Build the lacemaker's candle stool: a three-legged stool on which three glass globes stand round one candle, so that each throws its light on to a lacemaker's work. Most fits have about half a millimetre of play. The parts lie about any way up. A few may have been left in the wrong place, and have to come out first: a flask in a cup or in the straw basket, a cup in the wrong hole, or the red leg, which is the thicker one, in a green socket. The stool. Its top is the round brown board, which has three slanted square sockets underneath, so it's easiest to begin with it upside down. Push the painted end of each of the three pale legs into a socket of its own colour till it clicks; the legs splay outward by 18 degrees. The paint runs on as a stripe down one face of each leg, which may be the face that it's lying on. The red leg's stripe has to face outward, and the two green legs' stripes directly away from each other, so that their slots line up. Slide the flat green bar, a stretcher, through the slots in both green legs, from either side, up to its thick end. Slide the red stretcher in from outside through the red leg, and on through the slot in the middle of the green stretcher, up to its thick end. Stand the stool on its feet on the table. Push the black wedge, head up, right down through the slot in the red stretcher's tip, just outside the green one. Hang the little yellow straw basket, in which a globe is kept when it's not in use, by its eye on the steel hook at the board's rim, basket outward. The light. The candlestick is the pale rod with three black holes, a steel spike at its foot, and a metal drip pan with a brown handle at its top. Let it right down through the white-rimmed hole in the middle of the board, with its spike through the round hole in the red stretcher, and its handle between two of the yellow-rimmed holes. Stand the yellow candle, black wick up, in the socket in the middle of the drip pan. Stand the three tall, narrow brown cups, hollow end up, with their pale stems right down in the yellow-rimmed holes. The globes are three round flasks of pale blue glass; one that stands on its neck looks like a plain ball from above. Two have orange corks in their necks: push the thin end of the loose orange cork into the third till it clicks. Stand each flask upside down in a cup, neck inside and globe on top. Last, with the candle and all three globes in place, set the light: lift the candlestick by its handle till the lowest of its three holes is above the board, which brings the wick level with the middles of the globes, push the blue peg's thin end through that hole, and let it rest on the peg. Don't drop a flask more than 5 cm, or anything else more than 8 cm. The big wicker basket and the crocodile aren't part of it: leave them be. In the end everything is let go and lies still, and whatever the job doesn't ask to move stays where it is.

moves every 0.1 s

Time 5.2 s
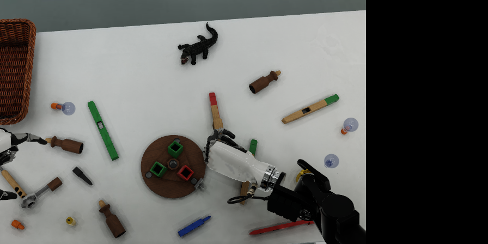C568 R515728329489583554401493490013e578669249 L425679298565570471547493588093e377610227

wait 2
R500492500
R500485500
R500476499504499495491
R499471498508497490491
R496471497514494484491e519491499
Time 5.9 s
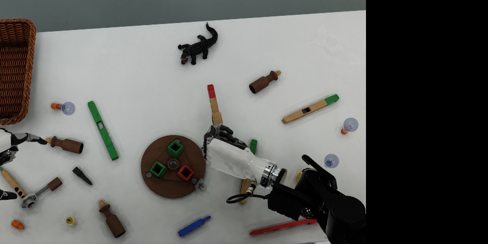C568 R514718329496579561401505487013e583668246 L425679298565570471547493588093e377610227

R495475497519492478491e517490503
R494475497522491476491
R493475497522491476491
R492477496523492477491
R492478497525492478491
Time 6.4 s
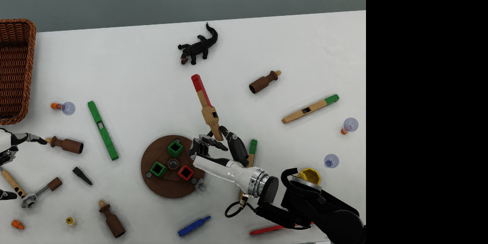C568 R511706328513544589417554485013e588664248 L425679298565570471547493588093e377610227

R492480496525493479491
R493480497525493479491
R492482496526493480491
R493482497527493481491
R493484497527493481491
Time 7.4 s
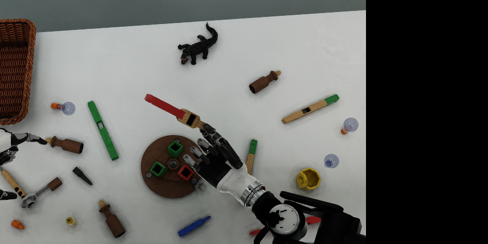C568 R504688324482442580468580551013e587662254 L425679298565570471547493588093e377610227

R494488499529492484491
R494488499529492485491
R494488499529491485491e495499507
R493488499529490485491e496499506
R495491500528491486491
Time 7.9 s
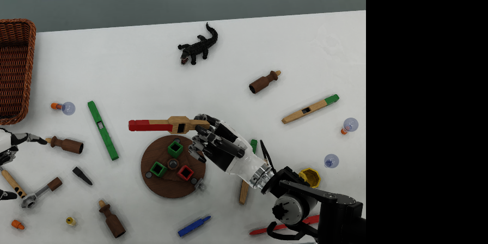C568 R500682323451420534476550583013e586660259 L425679298565570471547493588093e377610227

R495490500528491486491
R493490500529490485491 L510500505501500499490
R493489500529489484491e496493512 L521501510502500499490
R493489500528489484491e498492511 L539501517503500497477
R495491500527490485491 L551501522504499496480
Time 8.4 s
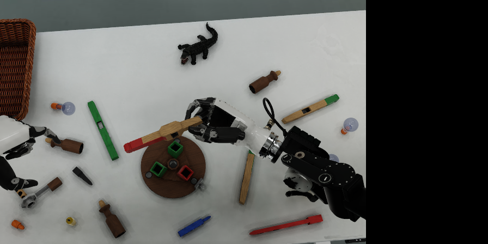C568 R496678321427435480466510593013e584655267 L434680304566570474545490589068e378614231

R495490500528489484491 L559500524505500495473
R494490501528489483491 L561500524505500495481
R494490501528490482491e502483513 L562500524505501495485
R494491500528490482492e504484510 L563500524505501495491
R494491499527491483492 L560500525505500495500e524534532
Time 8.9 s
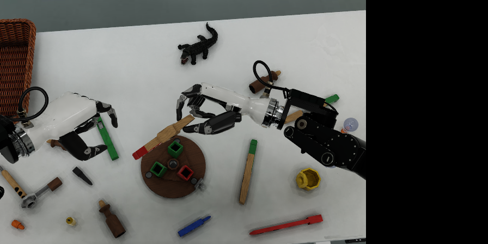C568 R493675320420483442446479581013e585645275 L463680318572568482542479589035e384627245

R493492499527491481492 L558501524505500495500e527532531
R493493498527491480492 L547503516502500496500
R493492498527491480492 L536500511502501497500
R493493497526492480492 L518499507
R492494497526494480492 L506500502
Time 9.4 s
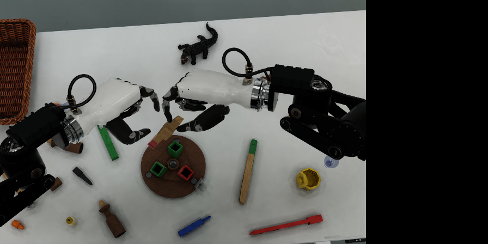C568 R489674319435543438424470558013e587631281 L480681324575565485540474588035e393636255

R492496496526495479492
R492496496526494480492
R493496496520495485492e494486506
R494497496514497489492e494492504
R496499496506498495492
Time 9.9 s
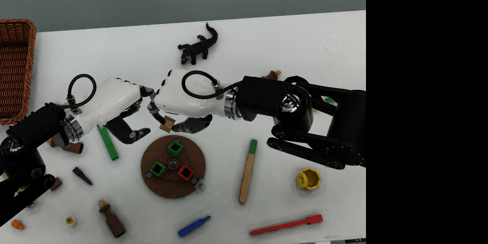C568 R486674318456579457413475543013e585622284 L480681324575565485540474588035e393637255

R497499496
hold
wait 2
L502504501
L504507501
L505508501
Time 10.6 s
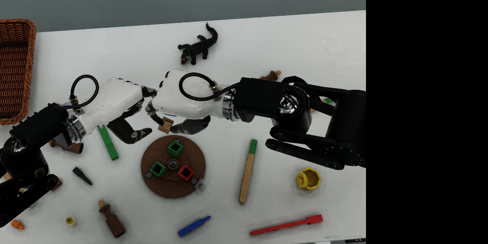C568 R486673317457579457413476542013e585622284 L481683325575565485540473587035e394637255

L504506500
L503506500
L503507500500499500500
L504507500
L504506500
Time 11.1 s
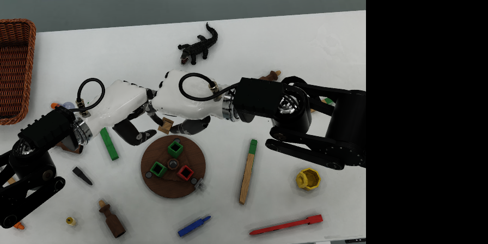C568 R486673317457579457413476542012e585622285 L482686325575565486540473588035e395639256

L503505500
L502505500
L502505500
L502505500
L501503499
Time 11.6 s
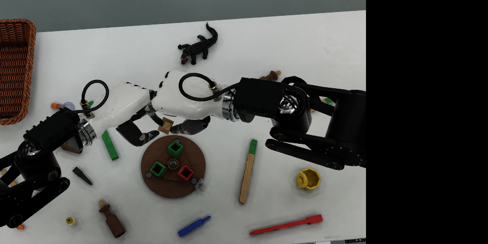C568 R486673317457579457413476542012e585622285 L484688325575565486540473588035e397641257

L501503499
L502503500
L502504500
L502504500
L502504499
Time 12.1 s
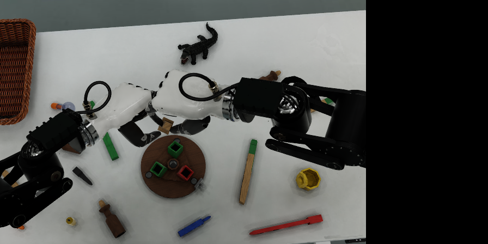C568 R486673317457579457413476542012e585622285 L484689326575565486540473588035e398641257

L502504499
L501504499
L501503500500500500483
L502502500500500500483
L502502500500500500489
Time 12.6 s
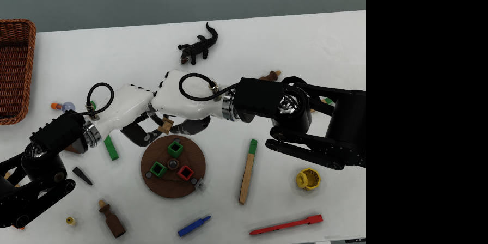C568 R486673317457579456413476542012e585622285 L485690325575565486540473588015e398642257

L501502500500500500495
L500501501500500500489
L500500501500499500490
L499500501500499500491
L499500501500500500491
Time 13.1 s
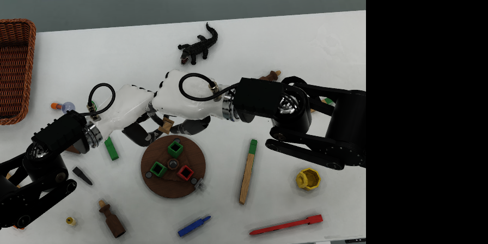C568 R486674317457579456413476542012e585622284 L486691325575565486540473587012e399642257

L499500501500500500491
hold
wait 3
R500499500500500500514
R501499500500500500512
R501499500500500500520
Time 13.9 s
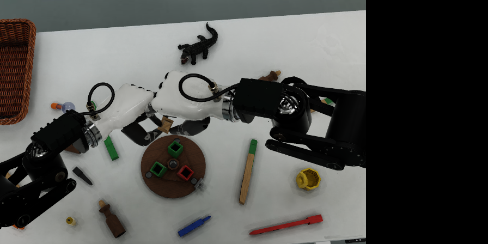C568 R486673317457579456412476542019e585622284 L485691326575565486540473588012e399642257

R502499502500501500517
R503498501500501500509
R504498501
R505490501 L501501498
R506483501 L502501498499500501491
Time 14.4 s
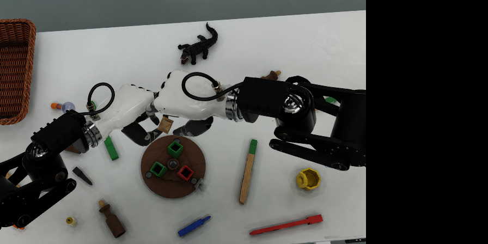C568 R487671316457578455413476542029e586621284 L485691326574565486540473588012e399643258

R507478502 L509508489496503503491
R508478502 L516513481494505505491
R508486503 L526521470491508508491
R507495504 L533526462489511510491
R508501503500502500500 L531526465490510508491
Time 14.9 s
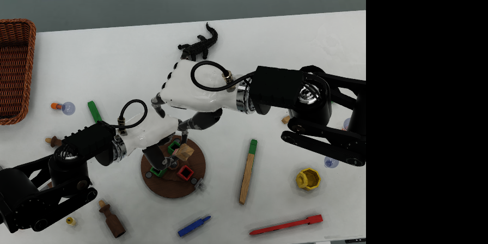C568 R490664316457579456413476543029e590617282 L495702312562572467553493585012e404643261

R509504503499503501500 L526525473491509507491
R510505503499503501500 L515521485494505505491
R510505503499503501500 L508513495498502502491
R510505503499503501500 L502508498
R510505503499503501500 L501503498
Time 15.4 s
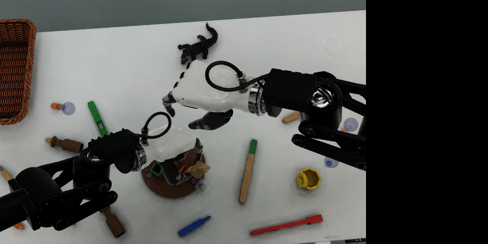C568 R494666317453577457416474547029e593618280 L500709307555573459558503581012e410646264

R512506503498503501500
R513507503498503501500
R515508504498504501500
R515508504498504501500
R521511504498505502500
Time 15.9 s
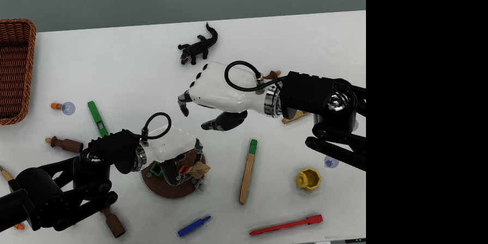C568 R500669318448574457419473552029e597619276 L500710307555573459558503581012e410646264

R526513505497506503500
R536519507495509504500
R542522509494511505500
R546525510493512505500
R547525510494512505500
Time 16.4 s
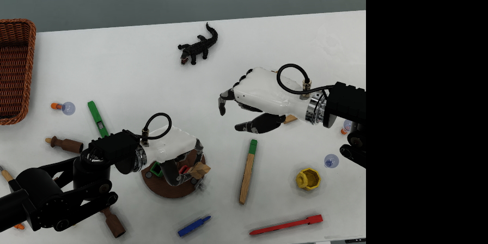C568 R518677322434563460431471566030e606622268 L500710307555573459558502581012e410646264

R547525509494511504500
R545525508493511504500
R535520506495509504500
R527515504497507502500
R514508502498503500500
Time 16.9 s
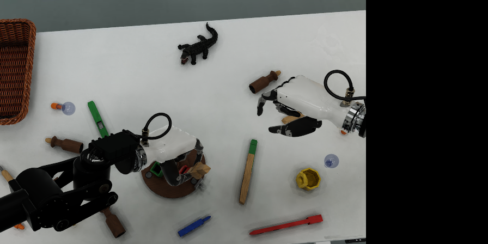C568 R535686324424555465444472578030e610625262 L500710307555573459558502581012e410646264

R506503502
R502501501
hold
hold
L500501501499501501491
L500501501499502502491
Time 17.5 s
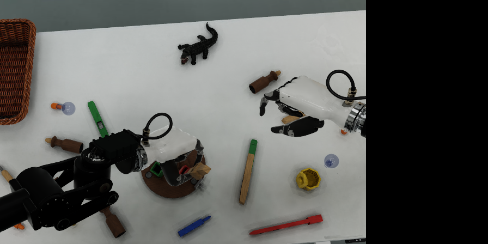C568 R536687325424555465444473578030e610625261 L500710307554573458559503581012e410646264

L499503503
L499506503
L498508503
L498507502
L498507502
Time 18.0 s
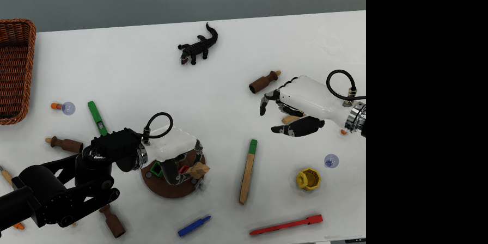C568 R536687325424555465444473578030e610625261 L500713308553573457560504580012e412646265

L498505502
L498504501
L498505501
L498506501
L497508501
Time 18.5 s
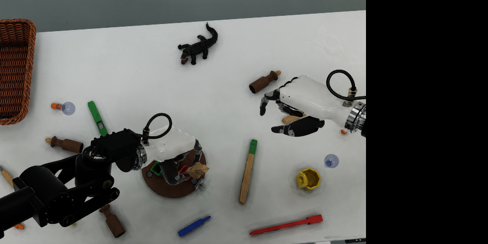C568 R536687325425555465444473578030e610625261 L499715308553573457560504580012e412647265

L498506501
L498504501
L498505501
L497506501
L497505501
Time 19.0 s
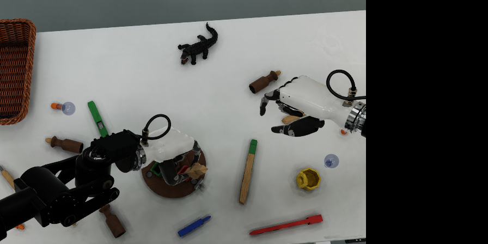C568 R536687325425555465444473578030e610625261 L499717308553573457560504580012e413648265

L498505501
L498505501
L498505501
L498504501
L498504501
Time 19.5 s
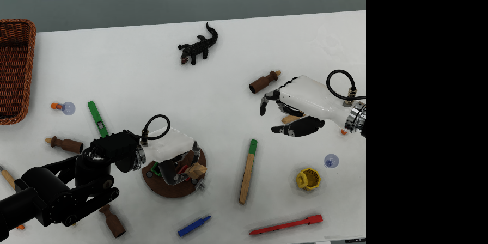C568 R536687325425555465444473578030e610625261 L499718309553573457560503580012e413648265

L497504501
L497504500
L497504500
L497504500
L497504500
L497504500
L497504500
L497504500
L497504500
L497504500
L497504500
L497504500
L497504500
R506506505502502495500 L497503500499500502514
R511513509504504489500 L497501500499500502511
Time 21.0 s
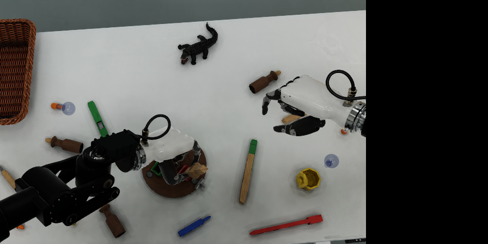C568 R538689326427561468444475579030e609624262 L499718309553573457560504580014e414648265

R518521514506506481500 L497500500499499501517
R525527518508508475500 L498498500500499500515
R526530521509509473500 L497497501500500500508
R525532521508509472500 L496496502
R524533520508509472500 L491490507
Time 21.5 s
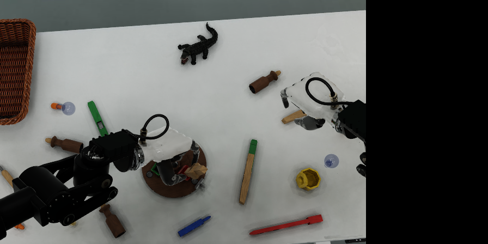C568 R554705337463592489450490586030e605626266 L497717309552573456560505580026e412647265

R524533521509508471500 L487484511
R523534520508508472500 L485483514
R520533520508508474500 L487485512
R514527514505506480500 L492491507
R507522508503504486500e477527504 L497496503
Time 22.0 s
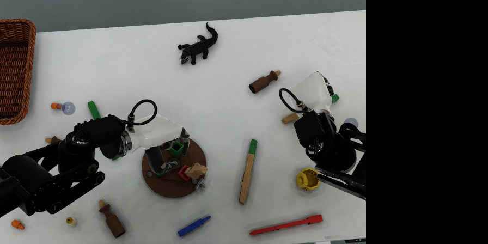C568 R568720348509599506460498592030e593636275 L492711313552573457560505580026e409643266

R502511504502502493500e489518499
R498508497
R498502499
hold
hold
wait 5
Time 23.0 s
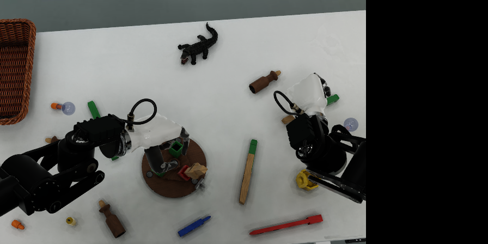C568 R568722348513599506462499592030e590641275 L492711313552573456560505580026e409643266

R504505502
R507510504
R509513504
R508512503
R507510502e499509494
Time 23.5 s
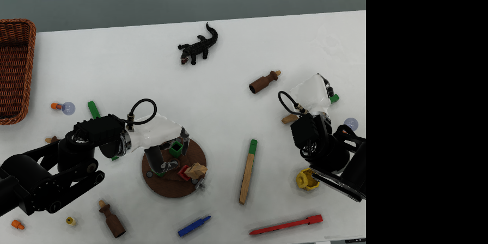C568 R571727350512599507461499592030e588643274 L492711313552573456560505580026e409643266

R505508501e500509494
R505508499
R504506501
R504506502
R503505501
